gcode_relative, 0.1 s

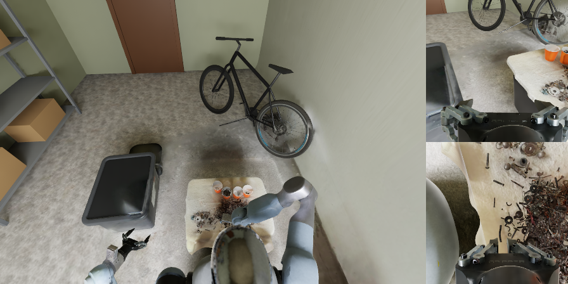R 337 -65 57, 10 8 -99, 96 -27 7, 15. L 302 456 238, 77 -30 -56, -37 -93 0, 103. Camera -48 61 1356, 67 -3 -74, -5 -100 -1

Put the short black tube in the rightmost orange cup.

T1 G91 G1 X-1.3 Y0.9 Z-0.7 A-0.2 B-0.1 C0.3 S13.8
